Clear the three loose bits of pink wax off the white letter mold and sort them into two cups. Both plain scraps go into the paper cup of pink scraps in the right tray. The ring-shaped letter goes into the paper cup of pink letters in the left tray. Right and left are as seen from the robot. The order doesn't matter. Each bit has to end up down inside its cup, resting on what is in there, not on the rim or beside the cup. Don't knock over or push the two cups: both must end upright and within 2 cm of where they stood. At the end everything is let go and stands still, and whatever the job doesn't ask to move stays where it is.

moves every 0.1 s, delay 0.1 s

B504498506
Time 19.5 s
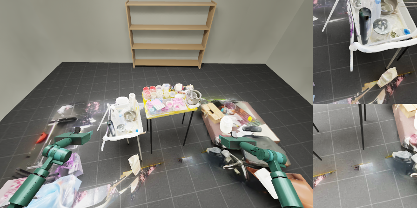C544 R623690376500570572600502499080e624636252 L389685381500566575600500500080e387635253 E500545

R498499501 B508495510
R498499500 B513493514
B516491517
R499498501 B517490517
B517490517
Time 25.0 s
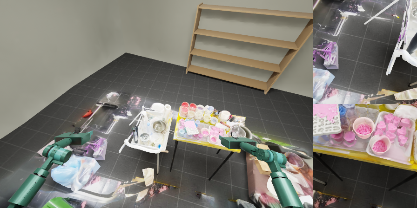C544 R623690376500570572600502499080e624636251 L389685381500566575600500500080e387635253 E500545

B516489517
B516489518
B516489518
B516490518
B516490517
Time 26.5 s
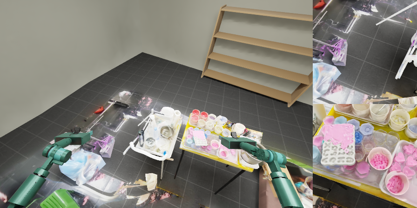C544 R623690376500570572600502499080e624636251 L389685381500566575600500500080e387635253 E500545

B516490518
B516490518
B517490518
B517490517
B517491517
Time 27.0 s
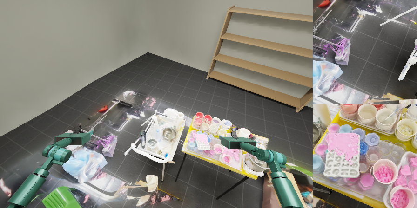C544 R623690376500570572600502499080e624636251 L389685381500566575600500500080e387635253 E500545

B517491518
B517491518
B517491518
B517491518
B517491517
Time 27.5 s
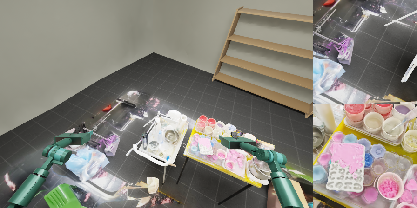C544 R623690376500570572600502499080e624636251 L389685381500566575600500500080e387635253 E500545

B513493512
B508496508
hold
hold
hold
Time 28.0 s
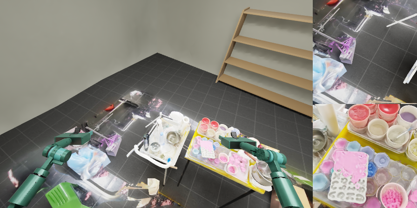C544 R623690376500570572600502499080e624636251 L389685381500566575600500500080e387635253 E500545

hold
hold
R501503501e499500502
R503509504498499499500e498500508
R505517508496499497500e498500516
R506523513495498497500e497499524
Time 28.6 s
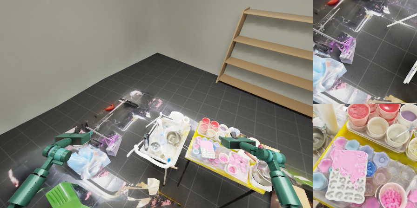C544 R624693377500571570600500500080e624636254 L389685381500566575600500500080e387635253 E500545

R506529515493497496500e495498530
R505532516492496496500e494496535
R503533516491495496500e494494538
R500533514490495497500e493492540
R496530512491493497500e493490540
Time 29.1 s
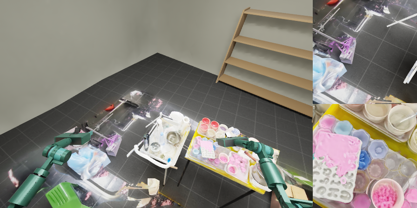C544 R626711383500581558600494508080e621634270 L389685381500566575600500500080e387635253 E500545

R492527510491492498500e493488538
R490524508491493498500e494486538
R488519506492493499500e495485535
R487515503493492499500e495486530
R488511502494493500500e496487525
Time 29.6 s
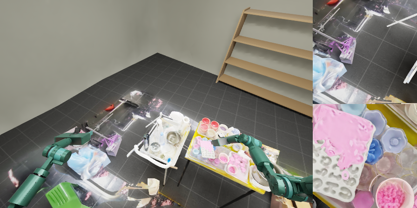C544 R621725386496590543597493523080e618628289 L389685380500566575600500500080e387635253 E500545

R490507501495495500500e497490519
R494502501497498500500e499494511
R498500501e500498504
hold
hold
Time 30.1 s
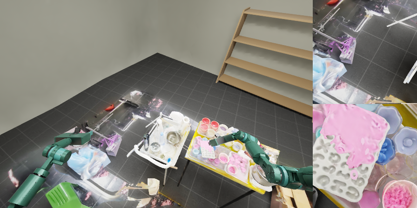C544 R617727387494592538596495529080e617624297 L389685380500566575600500500080e387635253 E500545

hold
hold
R499505503497497499460
R499511505493495498460
R499509509492495498460
R499507510492495498460
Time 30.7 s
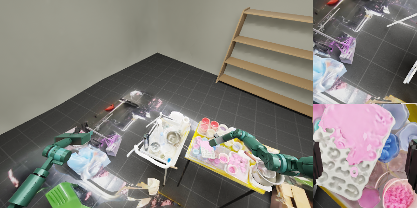C544 R617730387493595530594496534054e618618306 L388684380499566575600500500080e387636253 E500545

R499509509494495498469
R498506507495497499480
R498508505495497499492 L500497500
R500507504496498499500 L500495499
R500508503496497499500 L501492499
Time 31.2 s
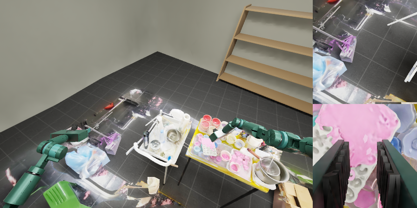C544 R616722390494598520591497541019e618603321 L388676380499567574600500501080e385635254 E500545

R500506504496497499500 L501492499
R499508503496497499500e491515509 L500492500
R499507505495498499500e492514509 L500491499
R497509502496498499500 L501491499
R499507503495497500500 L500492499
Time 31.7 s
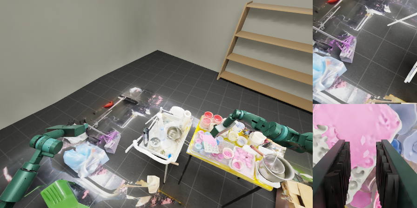C544 R616713392496599513589498545018e617598325 L388664380499567574600500501080e383635257 E500545

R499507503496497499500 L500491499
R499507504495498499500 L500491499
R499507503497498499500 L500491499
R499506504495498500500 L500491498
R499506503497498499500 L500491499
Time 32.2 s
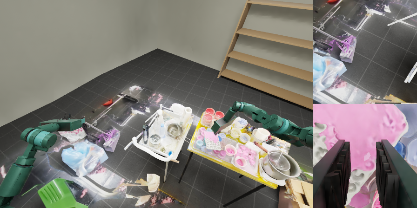C544 R616704393497600505587500549018e616592329 L388652380499567574600500501080e382634263 E500545

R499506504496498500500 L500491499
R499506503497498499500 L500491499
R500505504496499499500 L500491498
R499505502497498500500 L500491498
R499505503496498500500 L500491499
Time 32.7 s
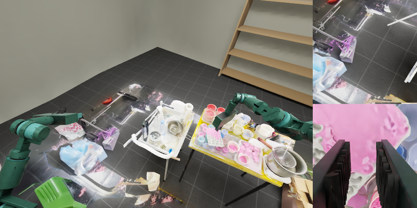C544 R616694394498600500585502552018e615586332 L388639380499567574600500501080e380632271 E500545

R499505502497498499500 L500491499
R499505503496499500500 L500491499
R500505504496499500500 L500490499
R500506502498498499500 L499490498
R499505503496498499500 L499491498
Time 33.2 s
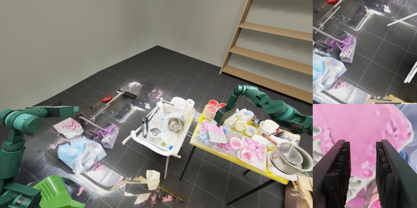C544 R616683395499600495584504554018e614580334 L388626381499567574600500501080e380629281 E500545

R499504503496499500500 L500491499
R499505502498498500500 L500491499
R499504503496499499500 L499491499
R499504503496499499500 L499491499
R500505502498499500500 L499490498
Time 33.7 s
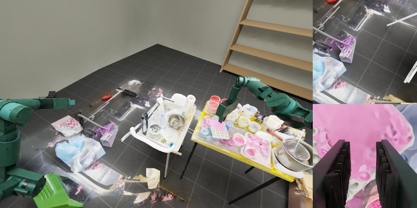C544 R616672395500600491582505556018e613574336 L388614381499567574600500501080e380623291 E500545

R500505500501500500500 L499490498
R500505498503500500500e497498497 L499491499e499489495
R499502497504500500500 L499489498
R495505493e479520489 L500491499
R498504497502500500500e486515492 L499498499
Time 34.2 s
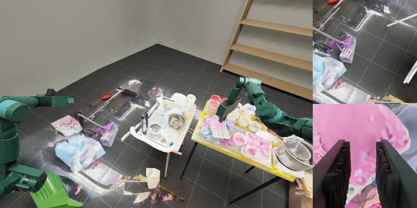C544 R616674395501600494582503557018e605583333 L388612380499567575600500501080e380623294 E500545

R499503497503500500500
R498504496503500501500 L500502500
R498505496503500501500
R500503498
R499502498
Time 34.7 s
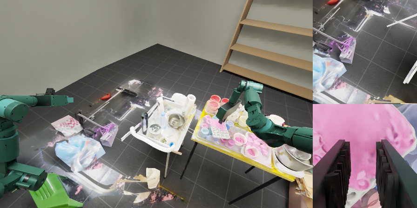C544 R616675395500600500583500556018e599591328 L388611381499567575600500501080e379622295 E500545

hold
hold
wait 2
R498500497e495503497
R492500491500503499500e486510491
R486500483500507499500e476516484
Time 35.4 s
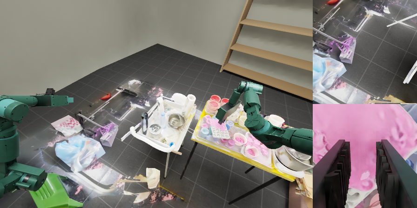C544 R615675393500600500583500556018e596592326 L388611381499566575600500501080e379622295 E500545

R481501475500509500500e470518479
R480500471499509500500e469518477
R482499473499508501500e475514479
R489499483500505501500e484509486
R495500493e493503494
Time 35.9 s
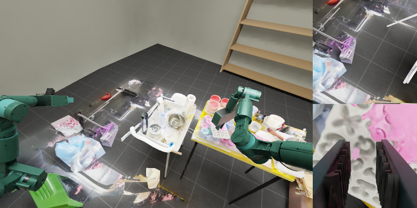C544 R607675382500600499590500543018e584600317 L388611381499566575600500501080e379622295 E500545

R498500498
hold
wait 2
R501502500
R501504500
R501504500
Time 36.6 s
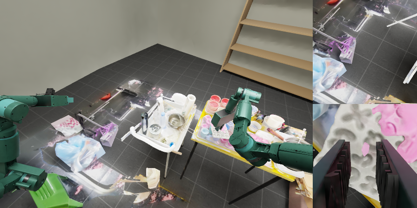C544 R606675380500600500591500542018e582601316 L388611381499566575600500501080e379622295 E500545

R501503500
R501503500
R500504500
R500504500
R500503500e506505499
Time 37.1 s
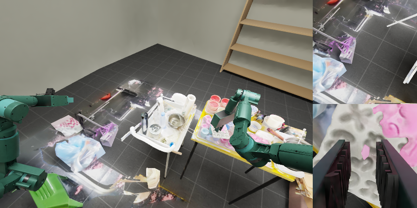C544 R606677380500600499591500542018e583602315 L388611381499566575600500501080e379622295 E500545

R501503500e507505499
R501504500
R500504500
R500503500
R500500500
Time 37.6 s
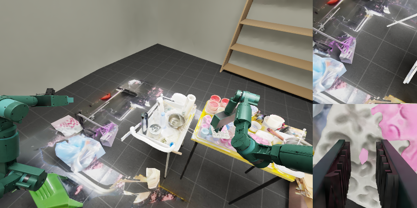C544 R606679381500600500591500542018e585603315 L388611381499566575600500501080e379622295 E500545

R500500500
hold
hold
R500500500500500500487
R500500500500500500487
R500500500500500500495
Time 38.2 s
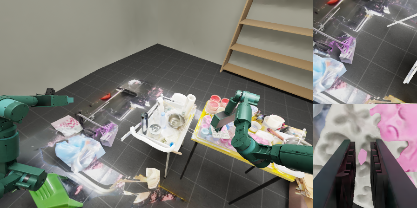C544 R607679381500600500591500542008e585603315 L388611381499566575600500501080e379622295 E500545

hold
hold
hold
R500493500500500500506
R500487500
R501478499
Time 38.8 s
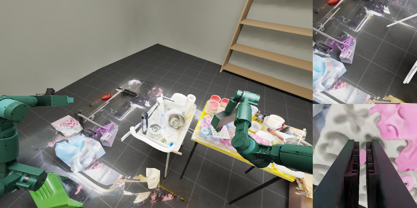C544 R607678380500600499591500542006e585603315 L388611381499566575600500501080e379622295 E500545

R503470498
R502481499
R500494501
hold
hold
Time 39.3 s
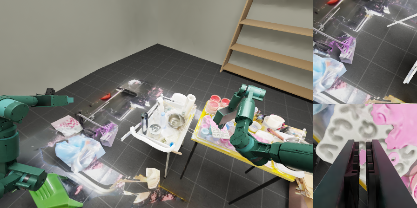C544 R608669380500600500591500541006e585603315 L388611381499566575600500501080e379622295 E500545

hold
R513506491499501501500e507508497
R546518469498504502500e526527488
R582526446498505502500e546544475
R600520433499504500500e558549466
R592507437501502497500e556540464
R560499458502500496500e538525473
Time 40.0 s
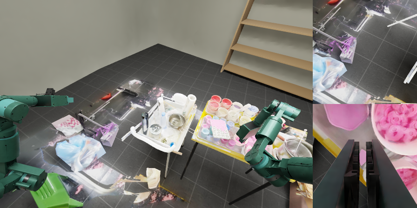C544 R641678357498600498593503537006e600617306 L388611381499566575600500501080e379622295 E500545

R524498483e516509488
R504500497
hold
hold
hold
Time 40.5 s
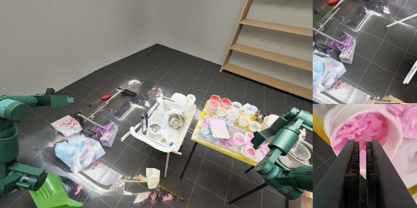C544 R652677350501600499593499537006e609623299 L388611381499566575600500501080e379622295 E500545

hold
R500504501
R500509501499500501500
R500511500e511505493
R499511500e512507490
R501510500
R500511501
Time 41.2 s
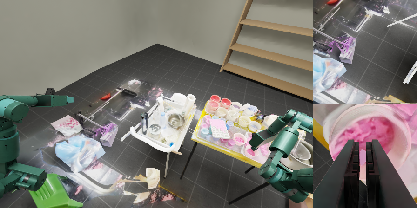C544 R651682350500600499593501537006e612625297 L388611381499566575600500501080e379622295 E500545

R500511501
R500510500e508505492
R500510500e510505491
R501511499
R500507500500500500514
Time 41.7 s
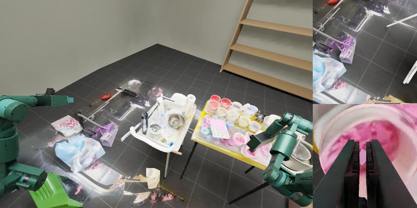C544 R651687350500600499593501537006e614626294 L388611381499566575600500501080e379622295 E500545

R500502500500500500508
hold
hold
hold
hold
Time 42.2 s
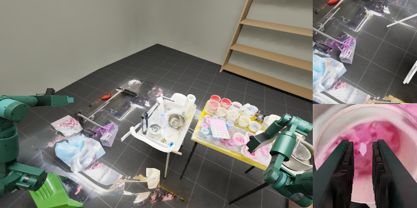C544 R651689350500600499593501537013e615626294 L388611381499566575600500501080e379622295 E500545

hold
R500488500
R500475501
R491466508500500500508
R482460515500501500508e498490517
R475462522e493486520
R472466525
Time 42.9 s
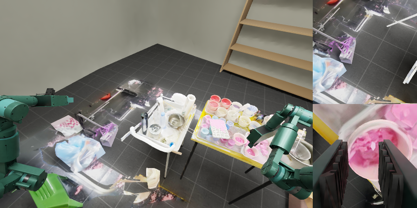C544 R646674354500600498593501536021e614623299 L388611381499566575600500501080e379622295 E500545

R483481516
R495494505
hold
hold
hold
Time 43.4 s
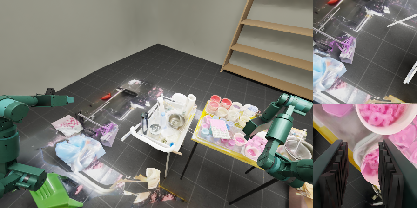C544 R640667360500600499593500537021e611619305 L388611381499566575600500501080e379622295 E500545

R493502507e497498502
R477508522500501500500e493494507
R459513537e490489512
R449514542501501500500e488485515
R451512535e488486514
R467507521500500499500e492490509
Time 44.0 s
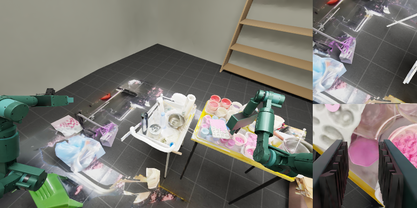C544 R623673374500600499594500534021e608615309 L388611381499566575600500501080e379622295 E500545

R487502508e497496504
R498500502
hold
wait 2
R500501501
R500503501501500501500
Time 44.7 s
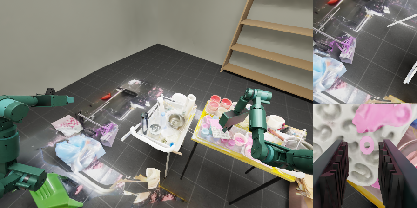C544 R617675378501600499594500534021e606613311 L388611381499566575600500501080e379622295 E500545

R500504501
R501504501
R501503501
R501503501
R501504501
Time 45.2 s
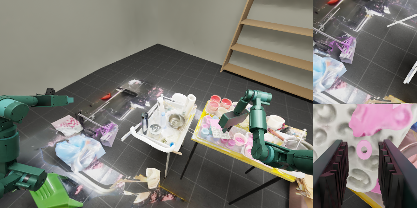C544 R617676378500600500594500534021e606613311 L388611381499566575600500501080e379622295 E500545

R500503501
R500503501
R500503500
R500503500
R500504500
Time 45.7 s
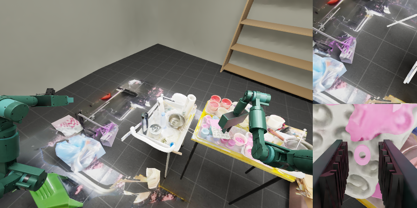C544 R618678379500600500594500534021e606613311 L388611381499566575600500501080e379622295 E500545

R500504500
R500500500
R500500500
hold
hold
R500500500500500500487
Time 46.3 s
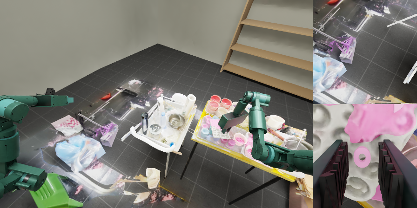C544 R618679379500600500594500534021e606613311 L388611381499566575600500501080e379622295 E500545

R500500500500500500487
R500500500500500500493
hold
hold
hold
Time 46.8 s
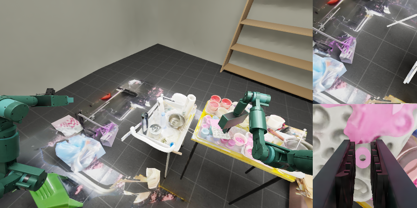C544 R618679379500600500594500534011e607613311 L388611381499566575600500501080e379622295 E500545

R500493500
R500487500
R501478499
R503470499
R502481500
R501495500
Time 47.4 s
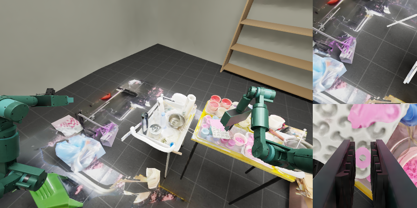C544 R618670378500600500594500534011e607612312 L388611381499566575600500501080e379622295 E500545

hold
hold
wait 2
R523511493500503500500e513506495
R569531479499508500500e538516484
R581532474499509499500e544517481
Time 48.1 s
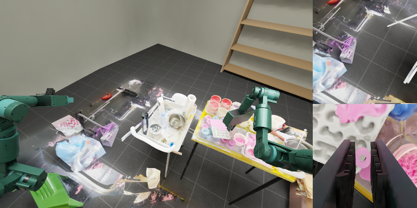C544 R626673376499600500595501531011e610614311 L388611381499566575600500501080e380622295 E500545

R544515484500505499500e524508489
R509503496
hold
hold
hold
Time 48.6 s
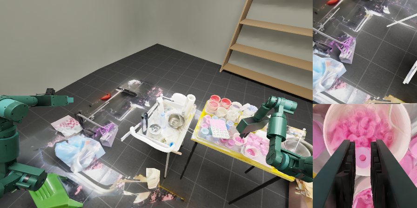C544 R643680370500600499597500525011e620618307 L388611381499566575600500501080e379622295 E500545

hold
R500505502
R500511504
R500513504
R500513503
R500513501
R500513500
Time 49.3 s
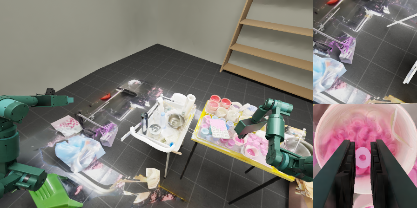C544 R643685371500600499597500525011e620617307 L388611381499566575600500501080e379622295 E500545

R500508500500500500507
R500502500500500500507
hold
hold
hold
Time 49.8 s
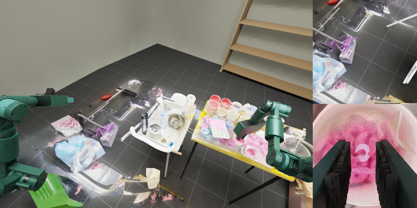C544 R643688372500600499597500525018e620617307 L388611381499566575600500501080e379622295 E500545

hold
R499488501
R499476501
R494466505
R488461509500502500500
R482462514
